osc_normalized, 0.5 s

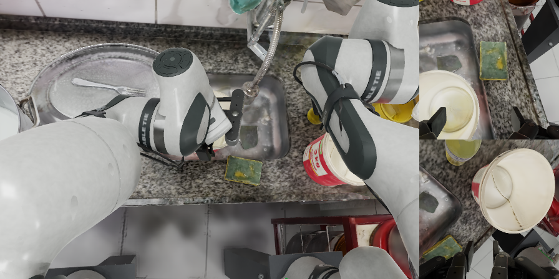R 388 -293 384, -32 -16 -93, -64 -68 34, 30. L 388 -26 274, -15 -36 -92, -97 22 7, 86. Camera 181 123 1084, 24 -16 -96, -4 -99 16

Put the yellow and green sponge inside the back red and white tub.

[0.000, 0.002, -0.002, 0.004, 0.000, -0.001, 0.32, -0.165, -0.288, -0.020, -0.001, -0.024, -0.010, -0.93]
